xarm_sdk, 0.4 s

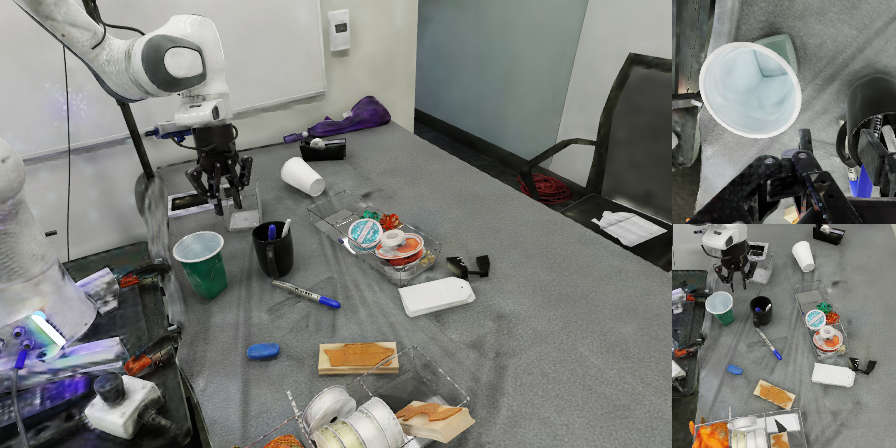R 359 28 175, -8 -25 -96, 95 29 -15, 38. Camera 246 -734 615, 34 75 -56, 89 -46 -7
arm.set_servo_cartesian([358.7, 27.8, 175.2, -171.1, 12.5, 108.9])
arm.set_gripper_position(364)

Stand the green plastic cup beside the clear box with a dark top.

arm.set_servo_cartesian([328.8, 24.7, 165.0, -168.9, 3.8, 109.6])
